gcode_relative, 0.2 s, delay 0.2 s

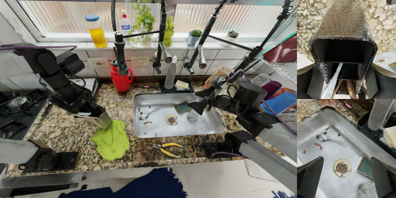R 222 -268 147, 67 70 -24, 72 -69 1, 86. L 191 261 150, 2 4 -100, 88 -47 0, 64. Camera -83 0 561, 60 -7 -79, -7 -100 3

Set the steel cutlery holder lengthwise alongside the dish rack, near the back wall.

T1 G91 G1 X-2.5 Y15.4 Z0.7 A-0.3 B0.4 C0.9 S87.0
T2 G91 G1 X0.3 Y0.0 Z0.3 A0.0 B0.0 C0.0 S22.7
